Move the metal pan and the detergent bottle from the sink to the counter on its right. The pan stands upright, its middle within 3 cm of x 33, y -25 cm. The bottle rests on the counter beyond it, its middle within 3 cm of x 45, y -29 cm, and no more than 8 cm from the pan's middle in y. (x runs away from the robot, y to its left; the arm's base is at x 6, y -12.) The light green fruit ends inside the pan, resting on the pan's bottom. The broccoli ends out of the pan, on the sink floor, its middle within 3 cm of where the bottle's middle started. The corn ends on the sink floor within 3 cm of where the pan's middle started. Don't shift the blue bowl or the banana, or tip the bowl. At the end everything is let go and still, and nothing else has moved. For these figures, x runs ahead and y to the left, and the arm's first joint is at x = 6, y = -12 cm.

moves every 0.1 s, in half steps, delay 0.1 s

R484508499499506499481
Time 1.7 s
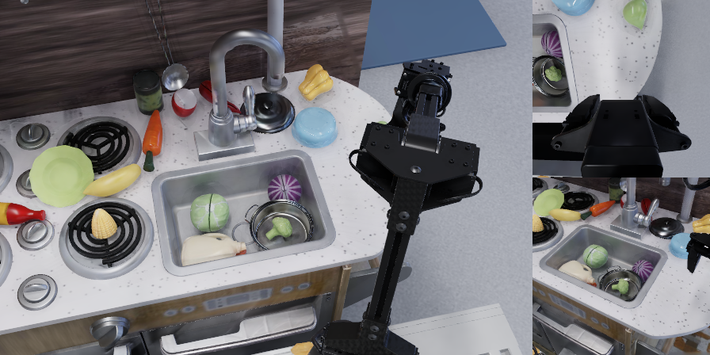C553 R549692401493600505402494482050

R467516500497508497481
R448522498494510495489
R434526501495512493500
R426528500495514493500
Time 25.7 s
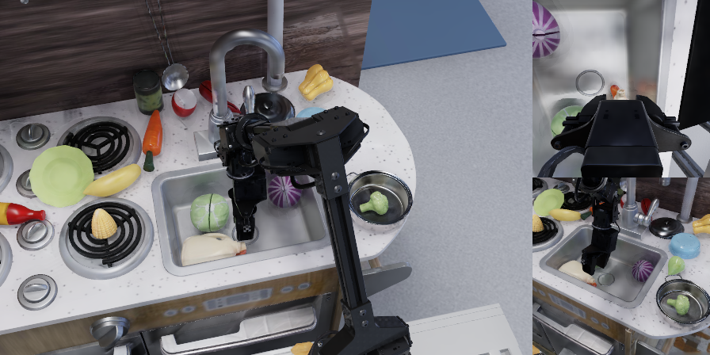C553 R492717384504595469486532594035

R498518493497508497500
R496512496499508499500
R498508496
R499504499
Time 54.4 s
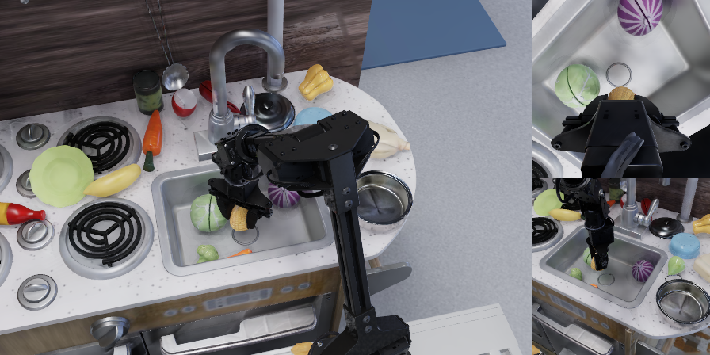C553 R494716390502600502411500546030

R544516508503508497500
R537518507503508500500
R539524508503508500500
R531520504500506497500
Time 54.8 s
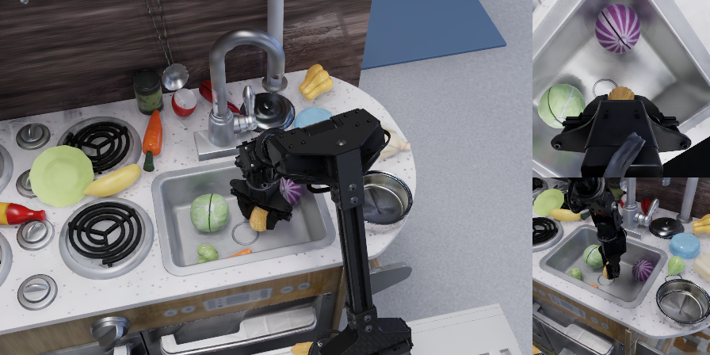C553 R501720392502600505414499551030

R526520505501506499500
R521522503504506498500
R521518503501508499500
R516516504
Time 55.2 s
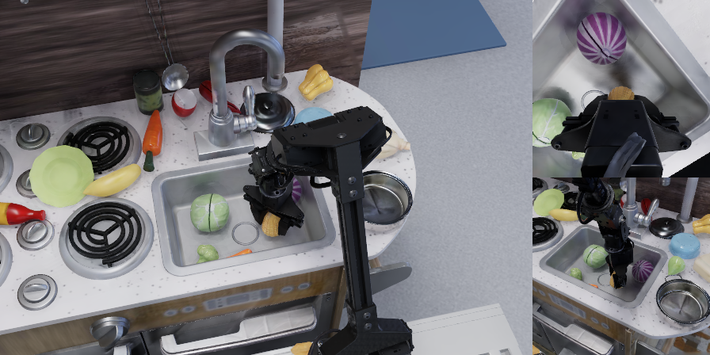C553 R505724392503600506415499553030

R510516504
R509516502
R509512502
R507510507
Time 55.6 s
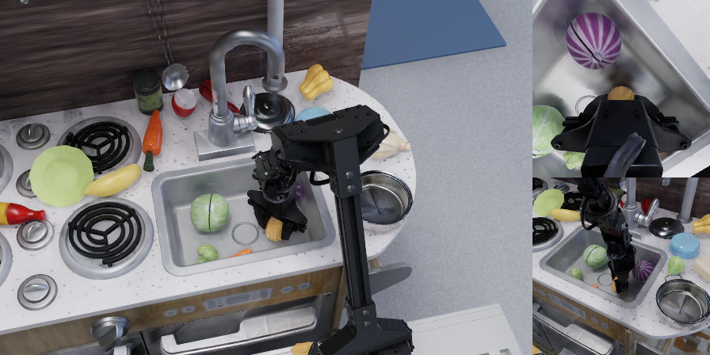C553 R506727392503600506416499554030

R505512507503502500500
R503512508
R505506507
R505500507
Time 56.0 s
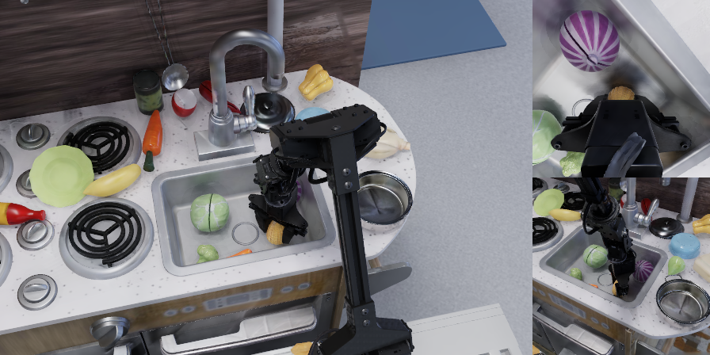C553 R506729392502600506416499554030

R505500507
R505500507
R504500504
R503498506
R503500506
R504500504
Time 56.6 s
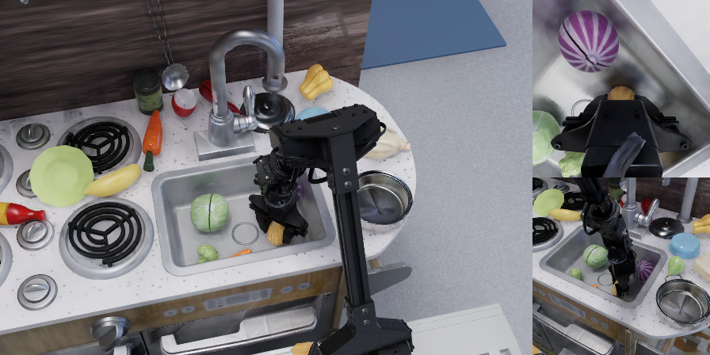C553 R506729392503600506416499554030

R503500503
hold
hold
hold
R500498500500502500520
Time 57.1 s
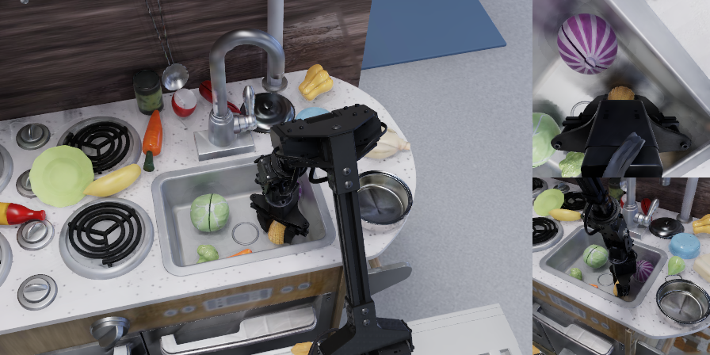C553 R507729392503600506416499554030

R499494501500500500520
R500496500500500500513
hold
hold
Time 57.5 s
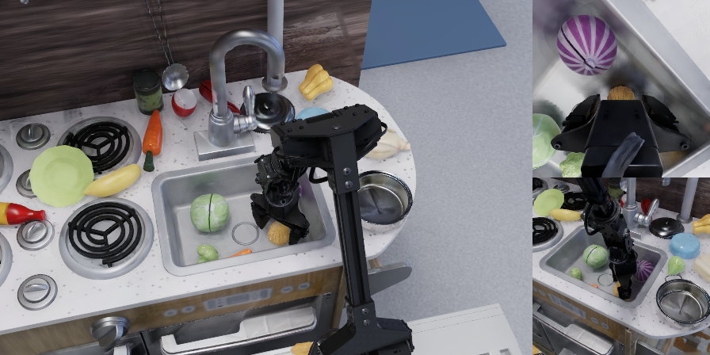C553 R507729393503600506417499555049

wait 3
R500480497
R500462494
R503436500499492501500
R506422503497486503500
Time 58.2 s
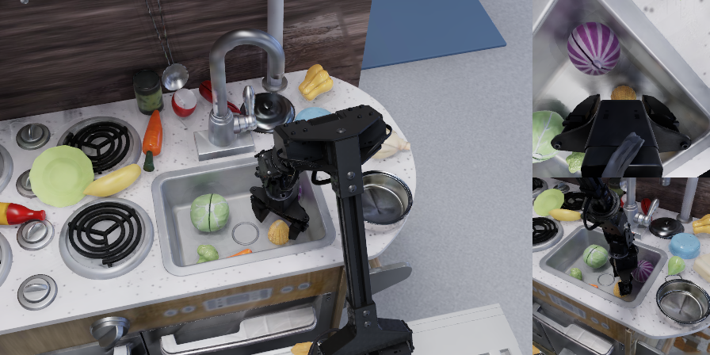C553 R507722393503600507415499552049

R522416520497480506500
R538414535496472507500
R547432549496476507500
R551456550497482506500
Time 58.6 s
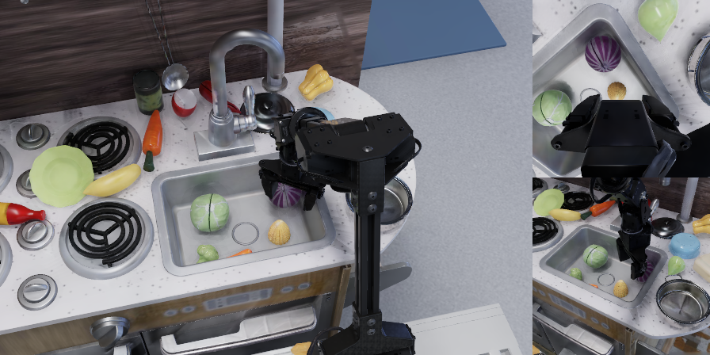C553 R513707399499600503406498535049

R535478533497488503500
R534488528496490504500
R534492531493484505500
R525494523496492504500
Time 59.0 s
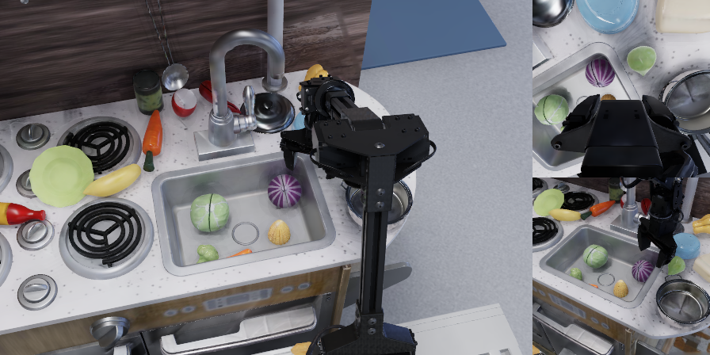C553 R520703407496600502403496523049

R523498519496494504500
R523498519496490504500
R519500518496492504500
R516504512496494504500
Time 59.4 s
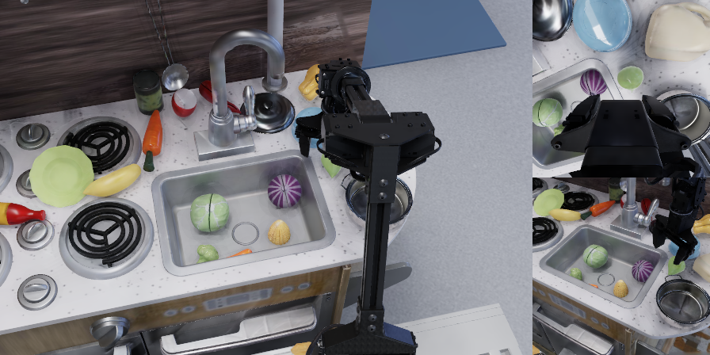C553 R525702411495600501402495518049

R513506512497494503500
R510504510497494503500
R507504507497496503500
R503508506497496503500
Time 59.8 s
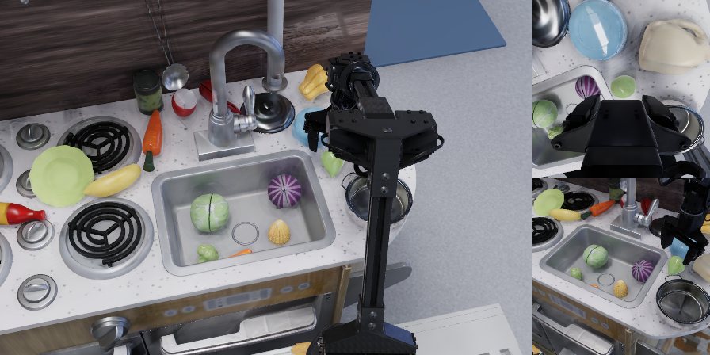C553 R527702414494600500401494514049

R503512506497496503500
R502514504497496503500
R502512504
R501508501
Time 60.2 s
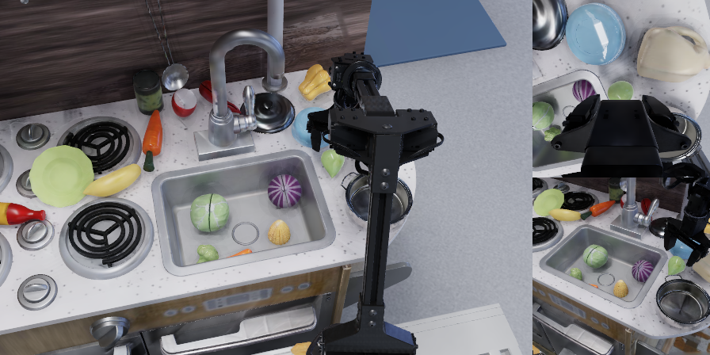C553 R528704415493600500401493512049

R499504499
R497502497
R497502497
hold
R496502499
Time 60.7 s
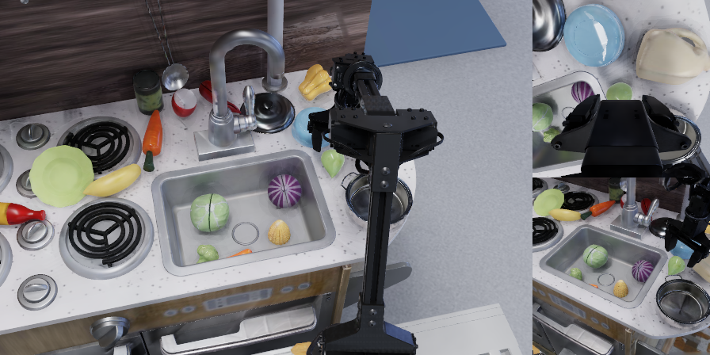C553 R528704415493600500401493512049

hold
hold
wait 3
R501514496
R500524494499498501500
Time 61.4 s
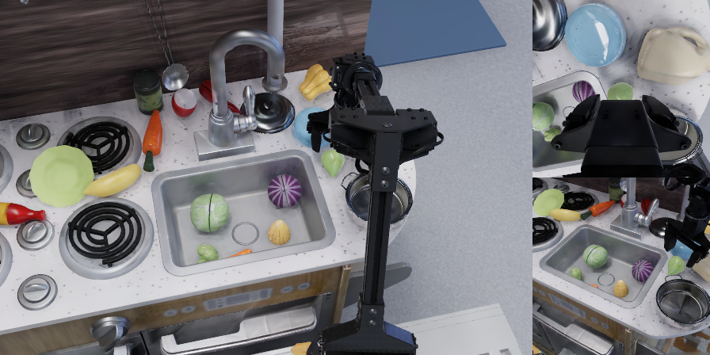C553 R528705415492600499401493512049

R498518496
R496518496
R494520500
R493520499
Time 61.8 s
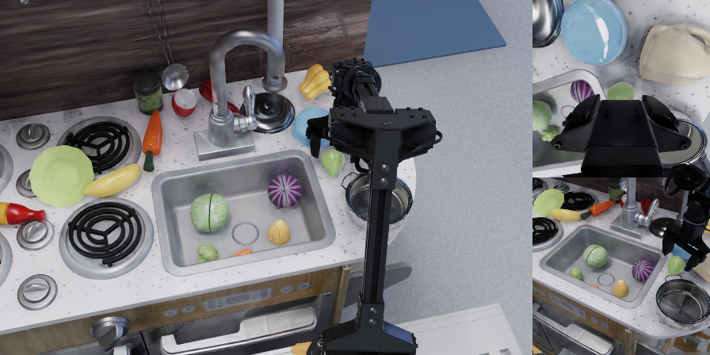C553 R528708414492600497401492511049

R493518499
R494518500
R496516499
R497516497501498499494
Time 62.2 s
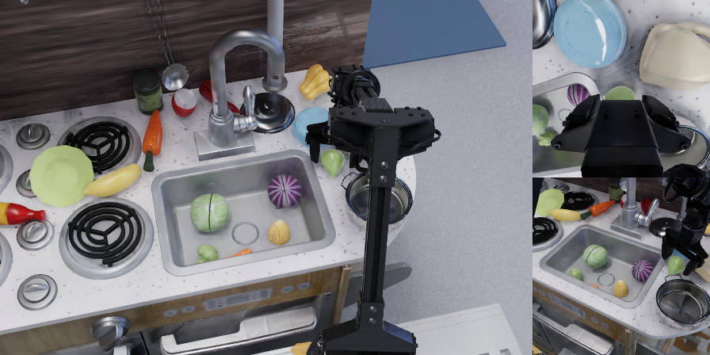C553 R528711414492600497401492511049

R496516499503498500494
R496512499501500501489
R496508499500498500489
R496504499501498499489
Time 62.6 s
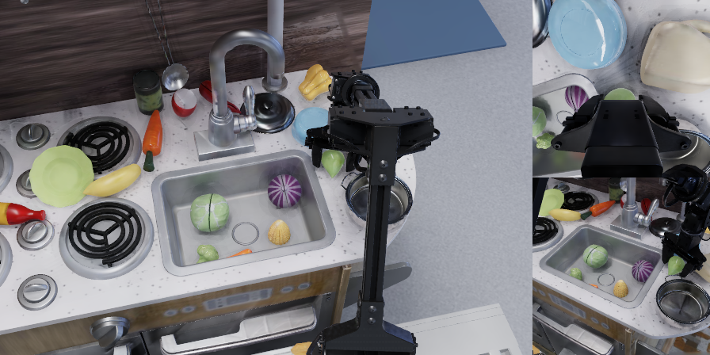C553 R527713414491600497401491511037

R496504499501498499489
R497504500501500499494
R497504500501500499494
R497502500501500499494
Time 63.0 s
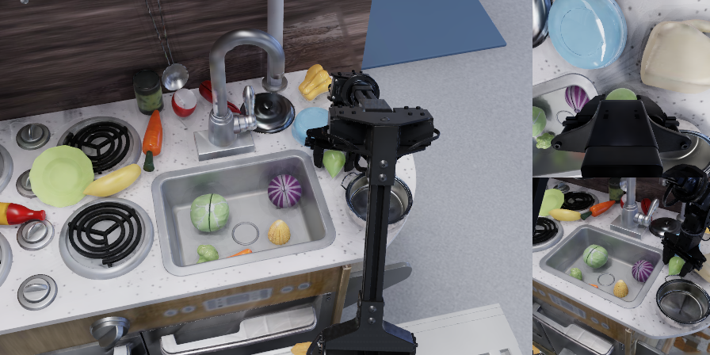C553 R527713414491600498401491511036

R496502499500500500504
R496502499
hold
R500482500
R504464501
R508446497500504500500
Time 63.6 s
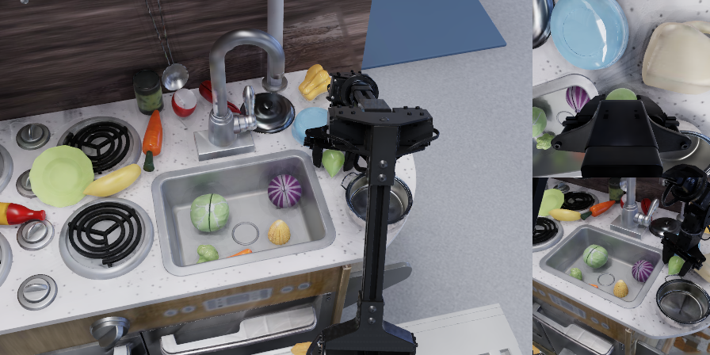C553 R527712414491600498401491510036

R515430492501510499500
R533434476503518500500
R545448457501522499500
R544462461500522500500
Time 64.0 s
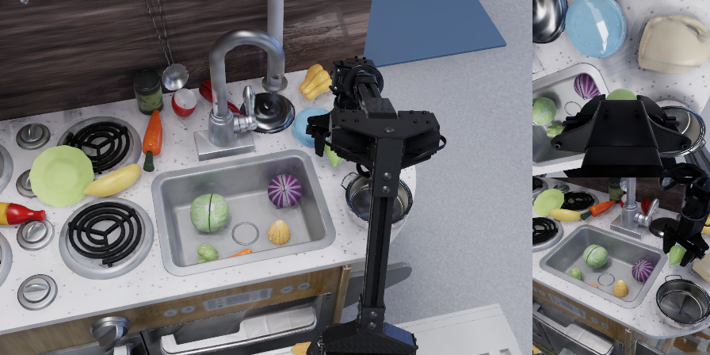C553 R530702410491600499402492518036

R545480460501522501500
R550494451501524501500
R551508454500524500500
R544512464503522500500
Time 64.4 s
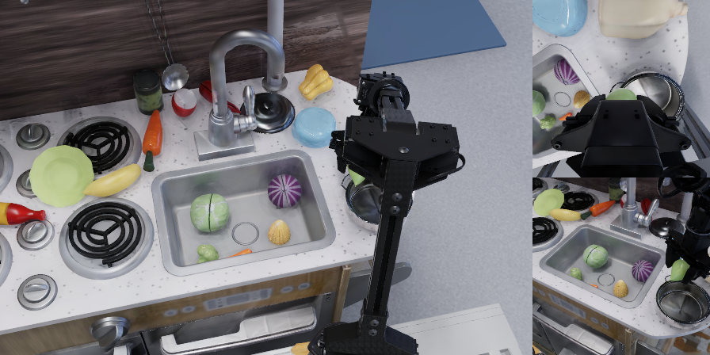C553 R538702400492600498405492529036

R527506479501514501500
R519510485501512501500
R518516489501512501500
R515514490499512501500
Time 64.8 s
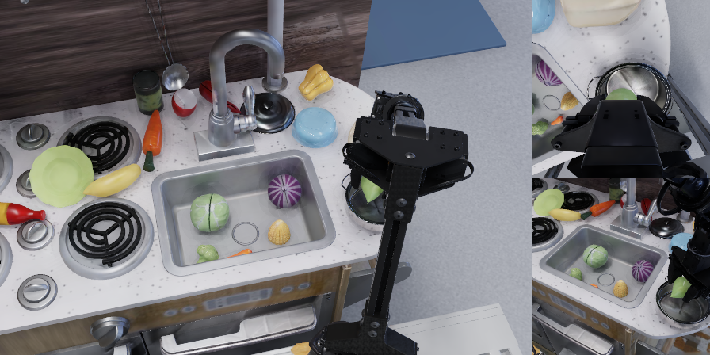C553 R541706396492600499407492535036

R513514495501510501500
R511516497501506501500
R510516495
R508512500
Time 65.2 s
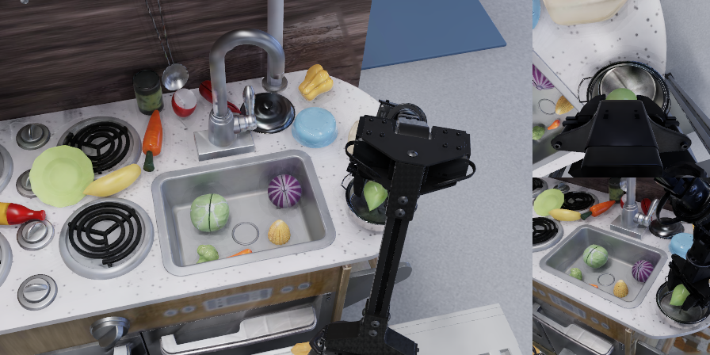C553 R542709395492600501408492538036

R508510500
R508512500
R507512501
R506508500
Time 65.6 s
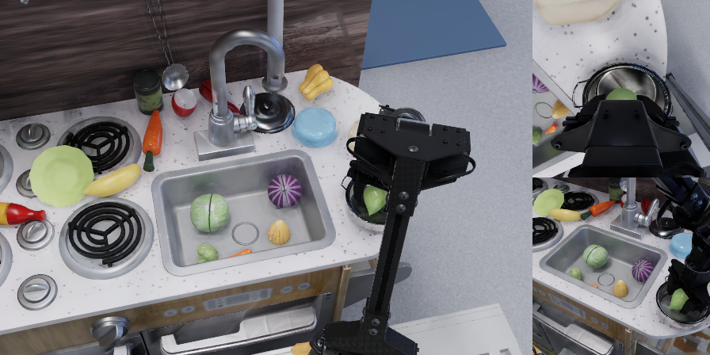C553 R542711395492600500408492539036

R506502500
R507498501
R507498501
R507498501
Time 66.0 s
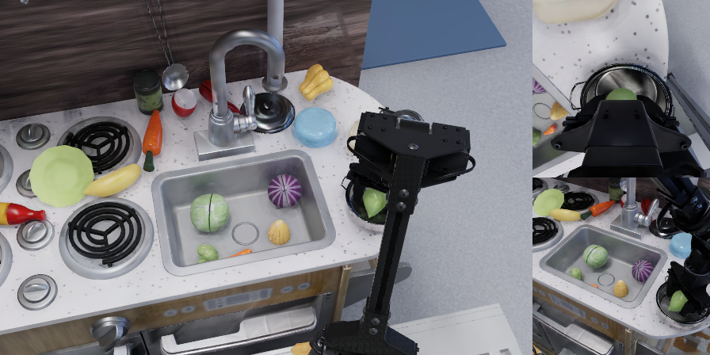C553 R542712395491600500408492539036

R506498503
R504498501
hold
hold
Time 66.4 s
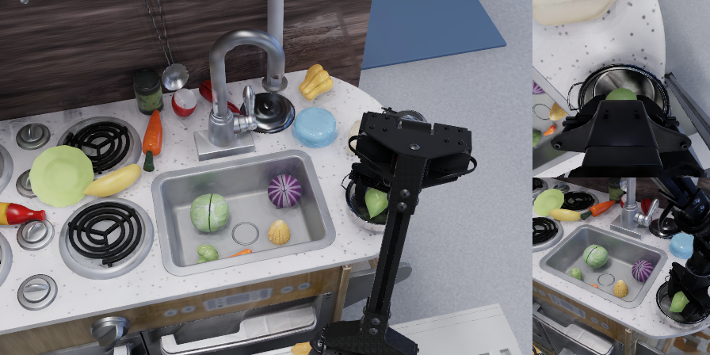C553 R543712394491600500409492540036

hold
hold
R500500500499500501514
R499500499499500501509
hold
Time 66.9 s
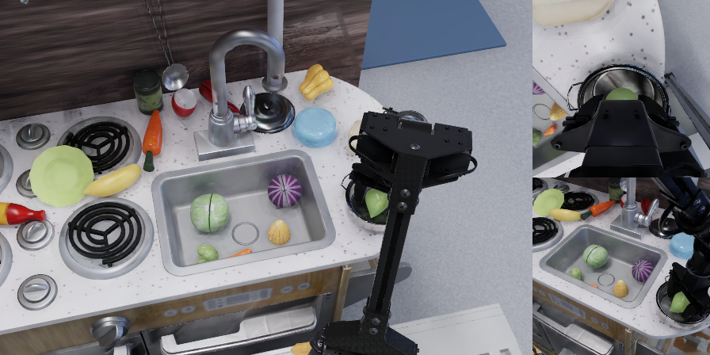C553 R543712394491600500409491540046

hold
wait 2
R503480503501498499500
R506460503
R506442503
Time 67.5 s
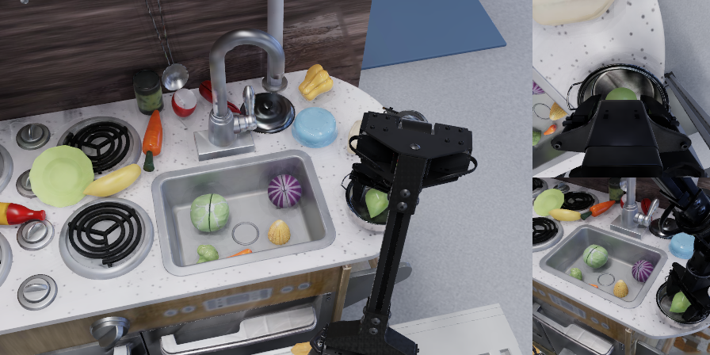C553 R543710394490600500409491540045

R507432504503502497500
R506434503
R504436501
R504442501
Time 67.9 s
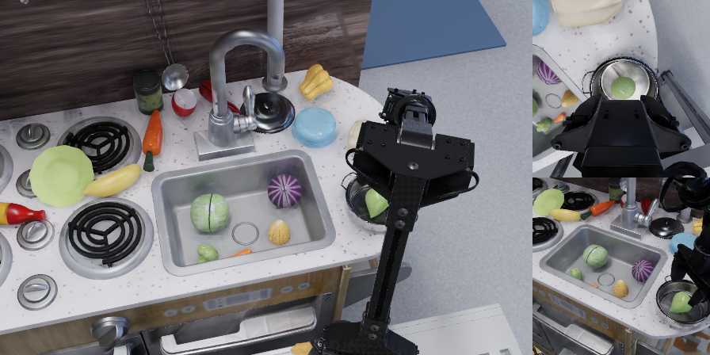C553 R543698395490600500408491539045

R504446501
R503466500
R503484500
R504494498
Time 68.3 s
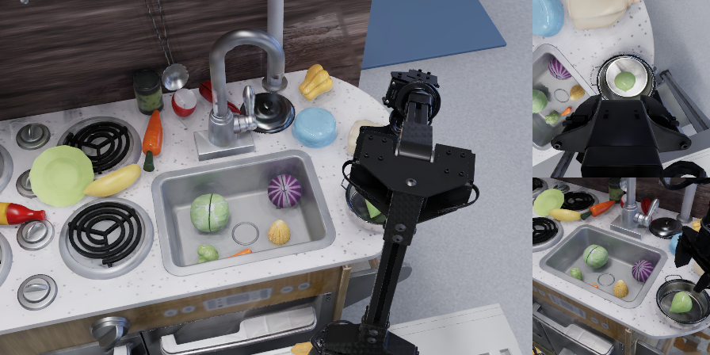C553 R543692395490600501408491539045

R503494500
R503494500
R501496499
hold
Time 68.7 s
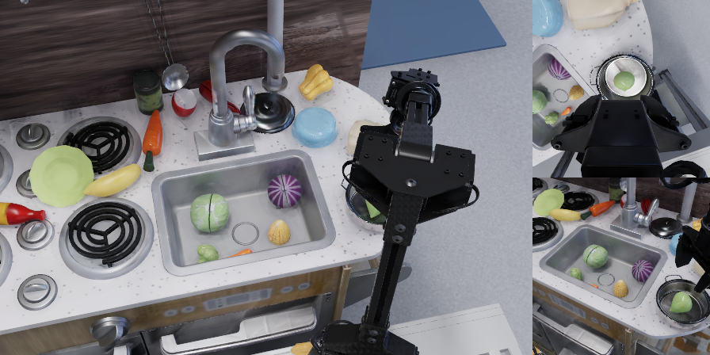C553 R544691395491600501408491539045

hold
hold
hold
hold
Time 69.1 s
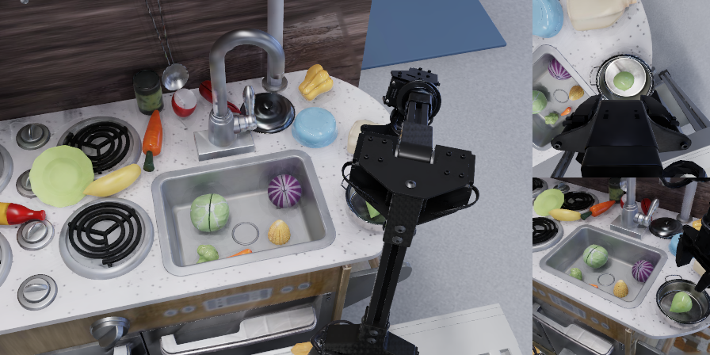C553 R544691395491600501408492539045

hold
hold
hold
hold
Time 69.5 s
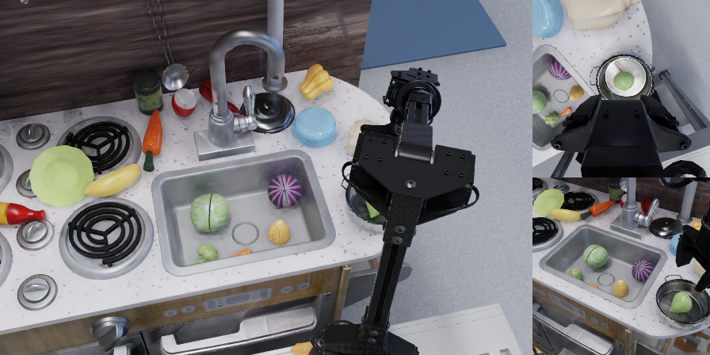C553 R544691395491600501408492539045

hold
hold
hold
hold
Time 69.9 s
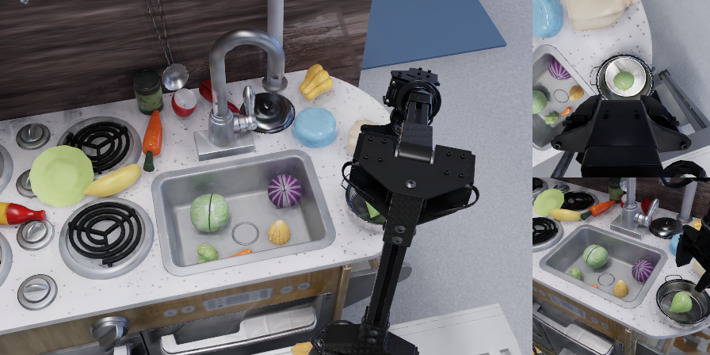C553 R544691395491600501408492539045

done
